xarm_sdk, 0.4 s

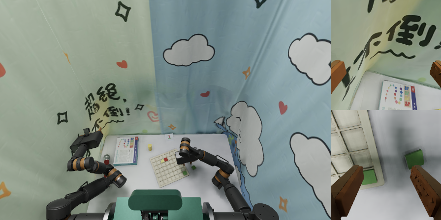R 381 -166 64, -7 -10 -99, 20 -98 9, 40. L 468 399 351, 91 5 -41, 16 -96 22, 72. Camera -71 -40 1174, 64 2 -76, 0 -100 -2
right.set_servo_cartesian([381.2, -165.8, 64.0, 174.9, 4.9, 11.0])
right.set_gripper_position(471)
left.set_servo_cartesian([467.6, 399.1, 350.9, 152.4, -62.2, 34.0])
left.set_gripper_position(850)

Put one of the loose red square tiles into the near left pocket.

right.set_servo_cartesian([480.5, -203.8, 63.4, 178.5, 1.0, -9.3])
right.set_gripper_position(463)
